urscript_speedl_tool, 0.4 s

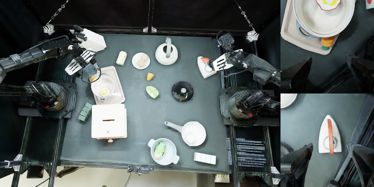R 364 854 428, -22 86 47, 91 0 42, 63. L -260 880 383, 13 99 -11, -70 1 -72, 63. Camera 980, 0 96 29, 100 0 0

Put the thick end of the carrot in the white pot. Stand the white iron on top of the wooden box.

speedl(in_tool([-0.002, 0.009, 0.013, 0.01, -0.01, -0.02]), a=5) # right
rq_move(0) # right
speedl(in_tool([0.001, -0.003, -0.005, 0.03, -0.01, 0.01]), a=5) # left
rq_move(0) # left
